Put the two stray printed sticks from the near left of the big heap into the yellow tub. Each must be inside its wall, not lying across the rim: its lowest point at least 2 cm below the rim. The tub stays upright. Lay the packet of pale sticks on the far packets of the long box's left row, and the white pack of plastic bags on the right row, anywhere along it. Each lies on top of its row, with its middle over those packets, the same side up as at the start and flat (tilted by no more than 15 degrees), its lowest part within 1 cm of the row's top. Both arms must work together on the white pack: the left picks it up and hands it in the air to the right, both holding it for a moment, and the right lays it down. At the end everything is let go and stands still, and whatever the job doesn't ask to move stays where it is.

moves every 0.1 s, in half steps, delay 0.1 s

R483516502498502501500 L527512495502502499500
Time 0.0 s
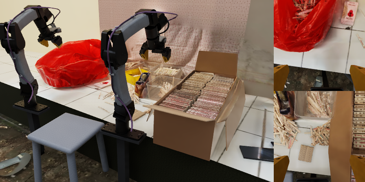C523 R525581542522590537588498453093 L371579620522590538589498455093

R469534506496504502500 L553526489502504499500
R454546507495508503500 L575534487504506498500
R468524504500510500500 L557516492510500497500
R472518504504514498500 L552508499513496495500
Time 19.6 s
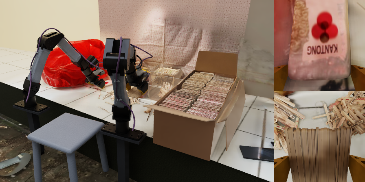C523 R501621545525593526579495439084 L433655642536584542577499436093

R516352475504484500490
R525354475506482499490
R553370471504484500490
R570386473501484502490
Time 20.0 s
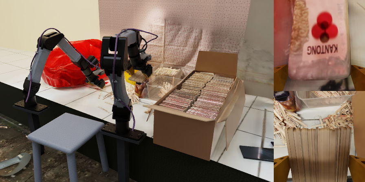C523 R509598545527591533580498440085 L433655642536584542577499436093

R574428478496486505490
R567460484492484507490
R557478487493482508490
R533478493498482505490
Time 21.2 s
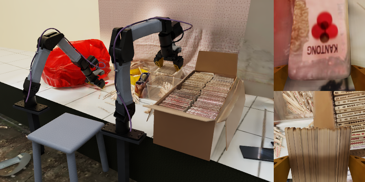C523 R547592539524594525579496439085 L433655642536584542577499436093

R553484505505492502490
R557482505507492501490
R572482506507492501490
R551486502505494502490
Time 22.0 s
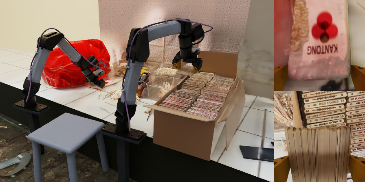C523 R570595538524594524578496438084 L433655642536584542577499436093

R530510502501494506490
R516510505499492507490
R511512508498492508490
R510514506498494508490
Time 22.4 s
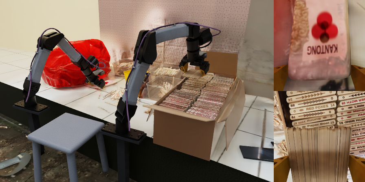C523 R576599538521595522579496438084 L433655642536584542577499436093

R508510502498496508490
R504504500498496505490
R504500500498496505490
R504500498498496505490
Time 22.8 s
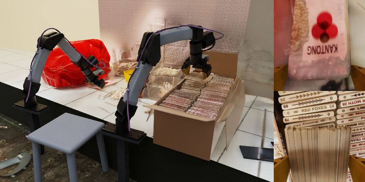C523 R578603539519596520579497439084 L433655642536584542577499436093

R506502499497496504490
R504504498496498505490
hold
R499494498
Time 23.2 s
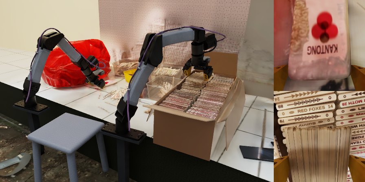C523 R580605539517597519579497439084 L433655642536584542577499436093

R495490498
R495488498
R495490498
R493490499
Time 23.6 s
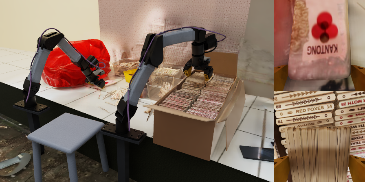C523 R580605539518597518579497439084 L433655642536584542577499436093

R493490499
R493492499
R493490499
R493490499
R493492499
R493492499
R493492499
R493490499
R493490499
R495492498
R496494500
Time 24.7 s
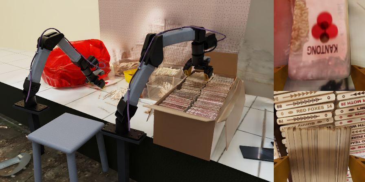C523 R580604538517597518579497439084 L433655642536584542577499436093

R496496500
R496494500
R496494500
R496494500
R496494500
R496494500
R496494500
R496496500
R496496500
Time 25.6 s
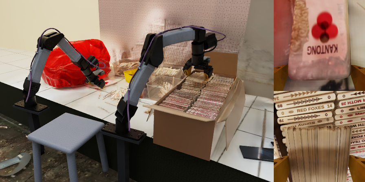C523 R580604538517597518579497439084 L433655642536584542577499436093

R498496501
R498502501
R498508501
R498512501
R496518500
R496520500
R501514502
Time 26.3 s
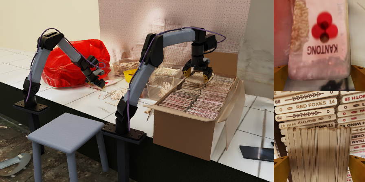C523 R578607538513598516579499439084 L433655642536584542577499436093

R505508504504498495490
R507502505505498493490
R507502505507498492490
R507500505507498492490
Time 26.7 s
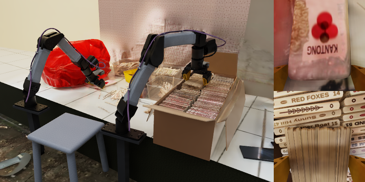C523 R578611538512598515579500439084 L433655642536584542577499436093

R506498506507498492490
R502500504507498492490
R499504503506498494490
R500500500500500500490
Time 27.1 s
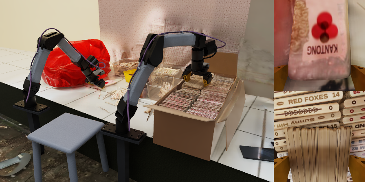C523 R579612538515597517580498440085 L433655642536584542577499436093

R500500500500500500490
hold
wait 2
R500500500500500500514 L500500500500500500460
R500500500500500500509 L500500500500500500460
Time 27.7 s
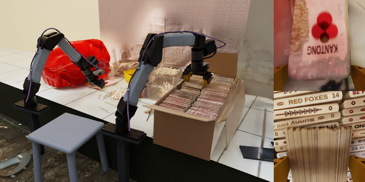C523 R579612538515597517580498440085 L433655642536584542577499436085

R500500500500500500509 L500500500500500500460
L500500500500500500460
L500500500500500500460
hold
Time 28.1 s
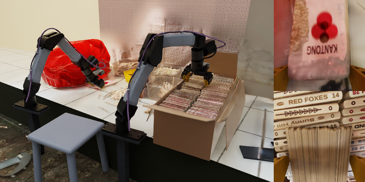C523 R579612538515597517580498440093 L433655642536584542577499436085

R499454498509500495500 L502474495
R498408496515500490500 L504446491
R481372499523500488500 L504420486
R456358503529500491500 L502398483
R416394509526500506500 L507390480504500495490
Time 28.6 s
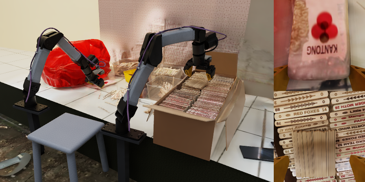C523 R581600538522595523579497438093 L432651641533586539577499436085

R394416515526502513500 L514392479505500493490
R383436519525506521500 L515406473503500494490
R407458517519506519500 L510434476
R405472522517506523500 L508440473499502494490
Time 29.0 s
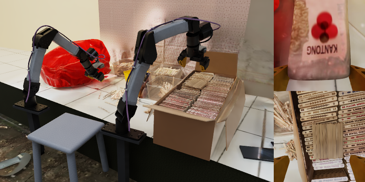C523 R569590538518593531578506437093 L434640638536585540576498435085

R403478523518508524500 L509438470495506491490
R388476525519508526500 L512430464492508486490
R410470519517506518500 L516432471494508485490
R409466520519508517500 L522430465495510482490
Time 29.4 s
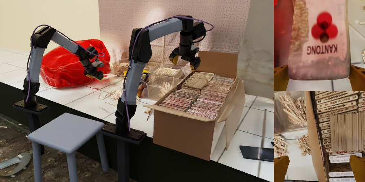C523 R558589541510593535575516436093 L433637635536586535575496434085

R405472522519508522500 L523434458493512483490
R389476526521508525500 L524432448490514482490
R414474522518506520500 L523438458493512483490
R414474522519508519468 L523436455492512481490
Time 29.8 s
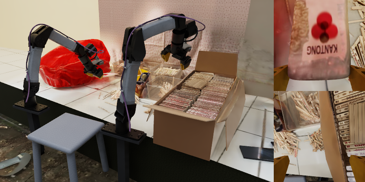C523 R546587544503592539572525435093 L435633630541586530572490431085

R410478527519510522468 L524434453490512482490
R395482532521510525483 L525432445489514481490
R422478529519508517500 L523436455493512483490
R429476532522510515500 L522434454492512481490
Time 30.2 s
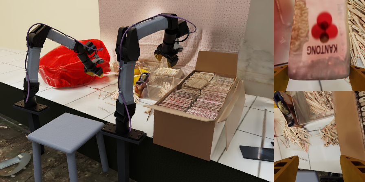C523 R533586547495591542567535434061 L436630625546586523568484428085

R425480538523510517500 L521434450490512482490
R409486545525510521500 L521432443488514482490
R432480537522508515500 L520436453490512482490
R438478541525510516500 L522434452490512482490
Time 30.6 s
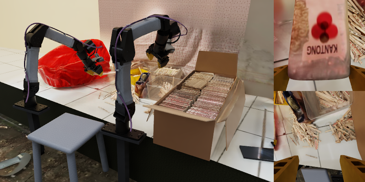C523 R521587550488588546561543434061 L438626620549585517564478426085

R435482547525512516500 L521436450489514481490
R415488553525510521500 L522432440487514480490
R436480542524508514500 L520438448490512482490
R442478543525510516500 L520434448490514482490
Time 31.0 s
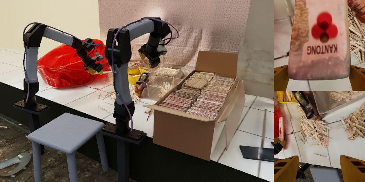C523 R511588556483585550556550434061 L439623615553584510560471425085

R438482550526512518500 L519434447489514481490
R420490557526510522500 L519430439487516480490
R439482547525508516500 L517436447490512482490
R444476547527512517500 L519434447489514481490
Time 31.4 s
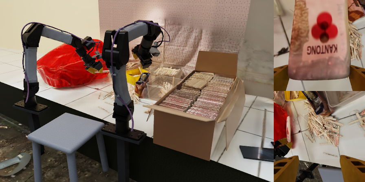C523 R501590561478581554549557434061 L441619610557582504555465424085

R439476551528512519500 L518434445488514482490
R421482555528510521500 L517432439487516480490
R445478546525510516500 L514436447490514482490
R449476548527512515500 L513434445488514482490
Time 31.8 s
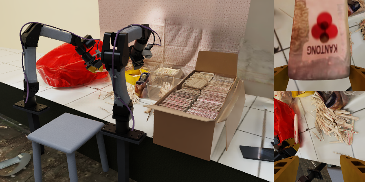C523 R490591567473576559542565436061 L442615605560580497550460423085

R445476553527514517500 L514432442488514482490
R431478553528512519500 L514432438487516480490
R450474546527512515500 L512436443488514482490
R462468543527514512500 L512438448489514483490
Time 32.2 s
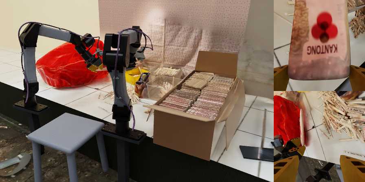C523 R480593572469571563534570438061 L444612600563577490544454423085

R467466541526512511500 L511442453489512483490
R465468535526510511500 L509444454491512484490
R470468532524508510500 L507448455491510484490
R476468527523508508500 L507446458492510486490
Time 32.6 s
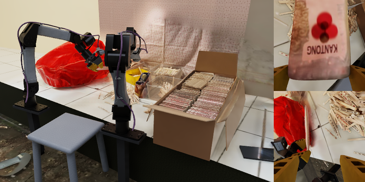C523 R475594576468567567529574439061 L445609598564575486541451423085

R479466525523506508500 L506448460492510486490
R482470521520506507500 L505450463493508488490
R481472519520506507500 L503450464495508487490
R481472519519504506500 L503450464495508487490
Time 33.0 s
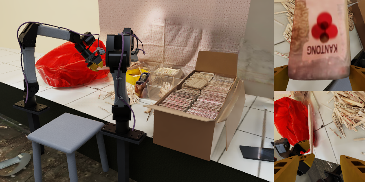C523 R472593578468564569525577441061 L445608596565574484540449424085

R480474518519504506500 L504448466494508485490
R486472517518504504500 L505452468495508487490
R491474512516502505500 L504454470495508487490
R494472510515502503500 L503456471496508489490
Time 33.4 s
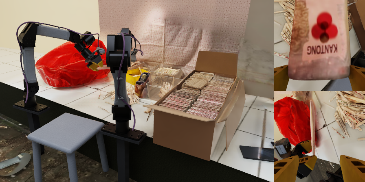C523 R470593580467563571524578442061 L446607595566573482538447424085

R496474509515502503500 L504456473496506489490
R496476509515502503500 L502456474498506488490
R495476507514500501500 L502458474498506488490
R495476507514500501500 L502458474498506488490
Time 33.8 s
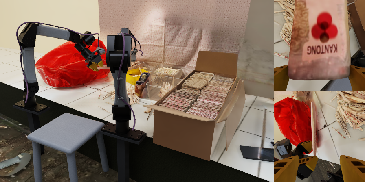C523 R470593580467562571523578442061 L446607594566573482538447424085

R495474507514500501500 L502458474498506488490
R495476507514500501500 L503460476498506488490
R495476507514500501500 L502460474499506489490
R495476507514500501500 L503460476499506489490
R495476507514500501500 L503460476498506488490
R495476507514500501500 L503460476498506488490
R494476506513500502500 L503460476499506489490
R496478505510500501500 L503460476499506489490
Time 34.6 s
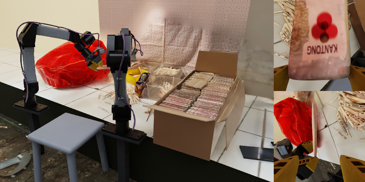C523 R470592580467560573523580444061 L446607594566573482538447424085

R496482502508500502500 L503460476498506488490
R498488501 L503460476498506488490
R498490501 L503460476498506488490
R500490500 L503460476499506489490
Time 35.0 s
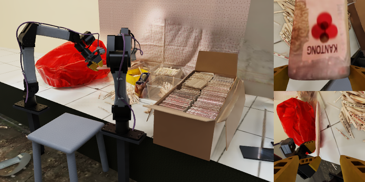C523 R470591581467559574522581446061 L446607594566573482538447424085

R500492500 L503460476499506489490
R500492500 L502464478497506490490
R500492500 L502470483498504492490
R500492500 L502474483498504492490
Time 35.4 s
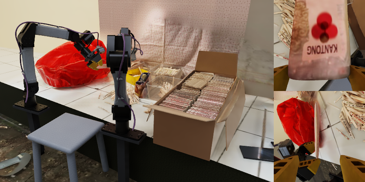C523 R470591581467559574522581446061 L446605593567572481536446424085

R500492500 L501474486498504492490
R500492500 L501474486498504492490
R491510521 L501474486499504494490
R480528543 L501474486499504494490
R481530540 L501474486499504494490
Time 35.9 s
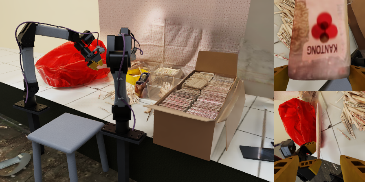C523 R469590582466556575522583448061 L446605593567572481536446424085

R483544548499500503500 L501474486499504494490
R489542547 L501474486499504494490
R486540549 L501474486499504494490
R487532539 L500476488499504494490
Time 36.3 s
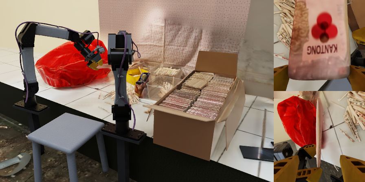C523 R466596588465556575522583448061 L446604593567571480536446424085

R490528533498500501500 L501482490
R491526530 L502492495
R491530530
R490530528
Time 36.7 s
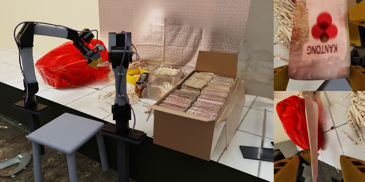C523 R464598592465556575521583448061 L446602592569570480533445424085

R491524525
R493522524498500501500
R493522524
R493522524
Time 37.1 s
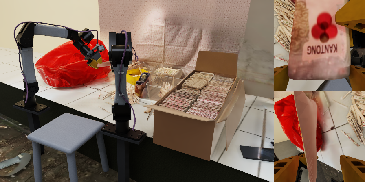C523 R463600594465555575521583449061 L446602591569570479533445424085

R494520519498500501460
R495516516498500501460
R498512513498500501460
R499520507493500499478
